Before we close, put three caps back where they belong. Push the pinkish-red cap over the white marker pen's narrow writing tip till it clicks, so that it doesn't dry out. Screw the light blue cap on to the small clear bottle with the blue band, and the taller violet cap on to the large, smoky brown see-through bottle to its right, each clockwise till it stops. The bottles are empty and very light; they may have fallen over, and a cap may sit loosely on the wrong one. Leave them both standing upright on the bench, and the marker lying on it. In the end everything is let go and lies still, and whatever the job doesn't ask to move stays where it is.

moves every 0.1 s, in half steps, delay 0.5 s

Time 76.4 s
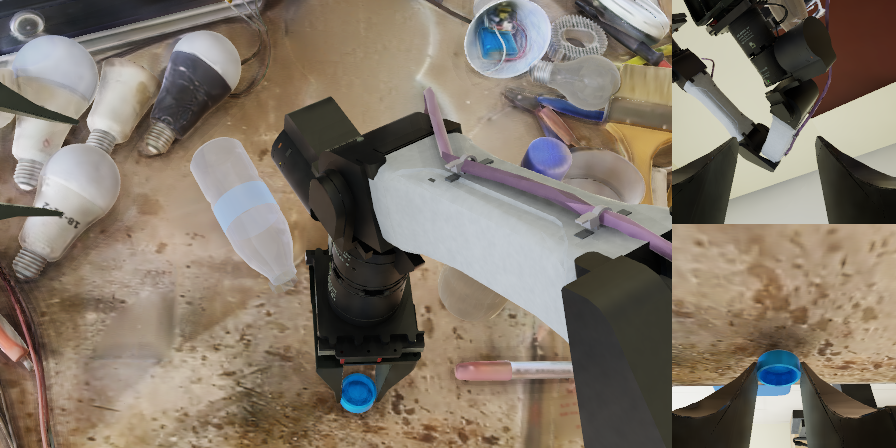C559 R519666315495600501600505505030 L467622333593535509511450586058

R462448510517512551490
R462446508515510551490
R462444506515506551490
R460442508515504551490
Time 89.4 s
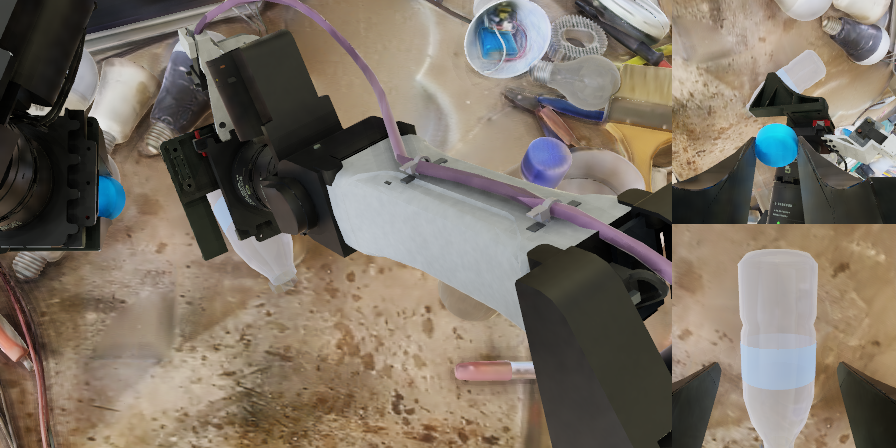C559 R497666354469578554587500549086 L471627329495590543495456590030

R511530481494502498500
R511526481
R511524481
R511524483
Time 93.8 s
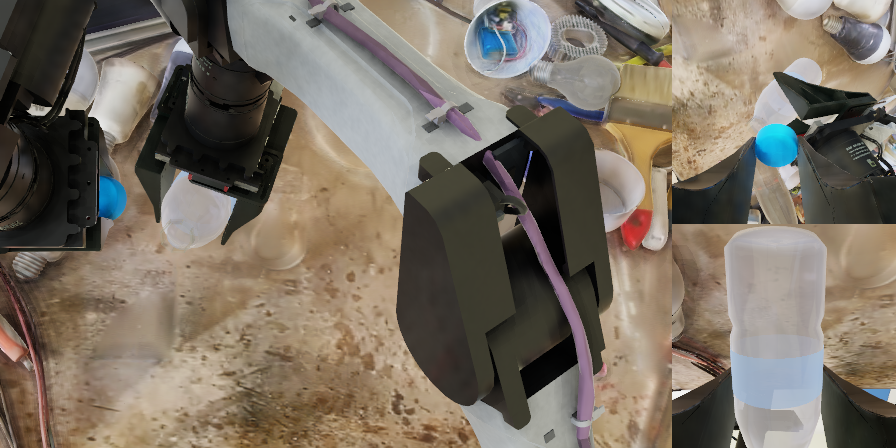C559 R485655342486599498595513471053 L471627329495590543495457590030

R478492499477526511490
R478490497474528509490
R478488495474528509490
R482490499482520509490
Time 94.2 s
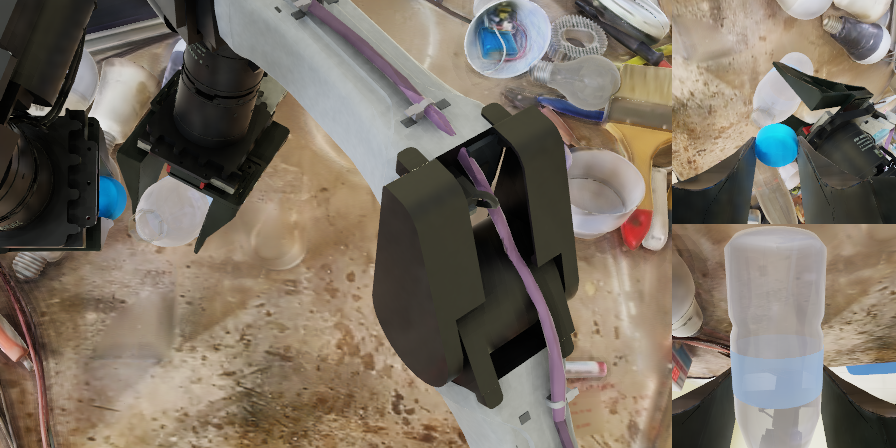C559 R482654340482598488589512456053 L471627329495590543495457590030

R488492503490512509490
R492492504494506506490
R496492504496504506490
R496494506498504506490
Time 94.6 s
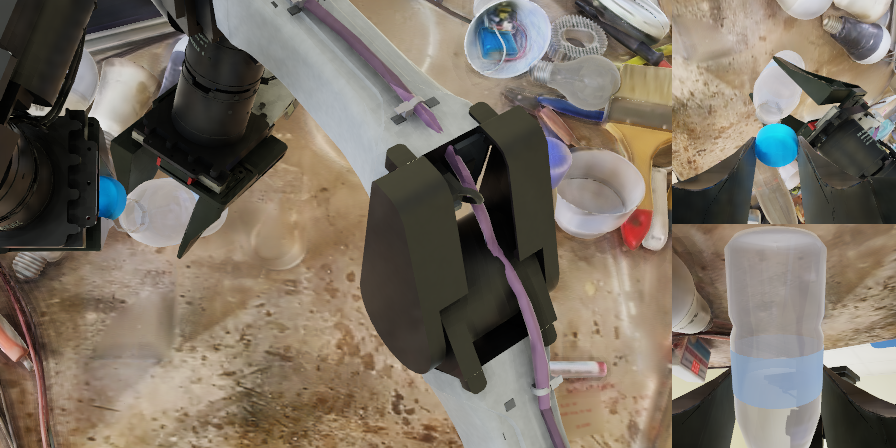C559 R479653339478595479583507444053 L471627329495590543495457590030

R498496506498504506490
hold
hold
hold
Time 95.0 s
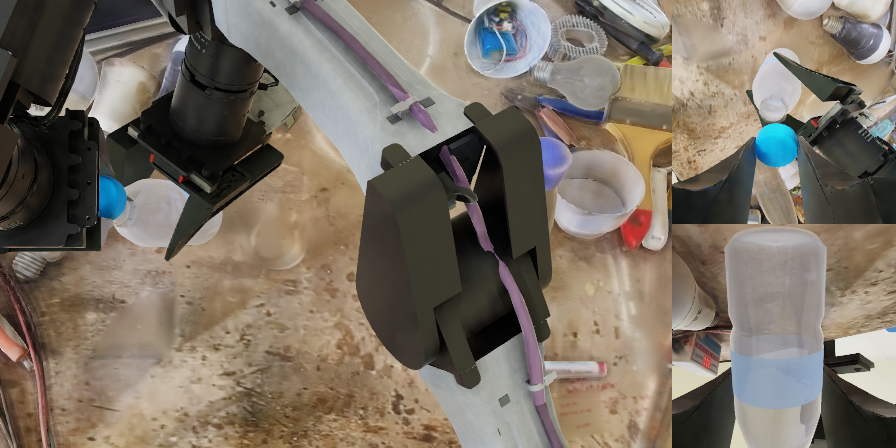C559 R478653338476594476580506440053 L471627329495590543495457590030

hold
hold
hold
hold
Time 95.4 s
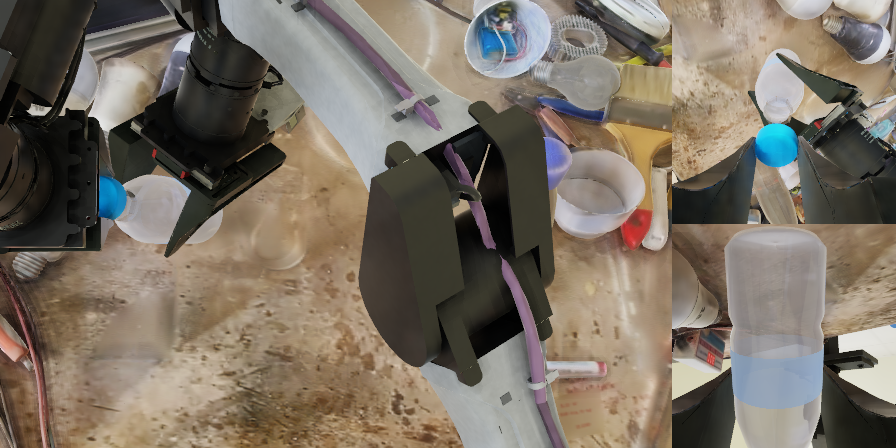C559 R478652339474593476579506439053 L471627329495590543495457590030

hold
hold
hold
hold
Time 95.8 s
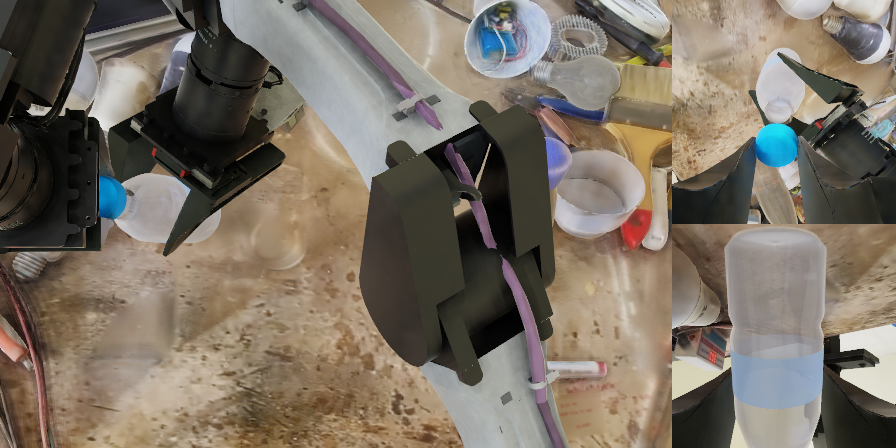C559 R478652339473593476579507439053 L471627329495590543495457590030

hold
L496514504506496492490
L492526508509494485490
L492532500507496486490
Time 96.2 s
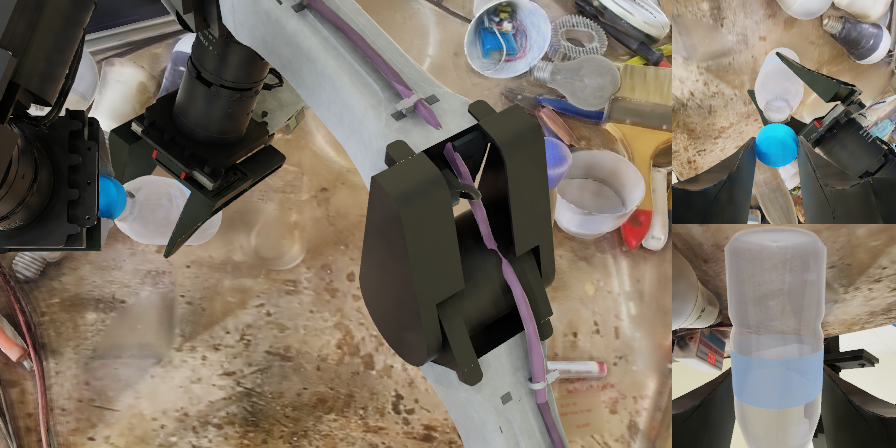C559 R478653339473593475579506439053 L471627329495590543495457590030

L491522488501496490490
L495508488500498494490
L496504492
L496504492
L494504492
L496504494
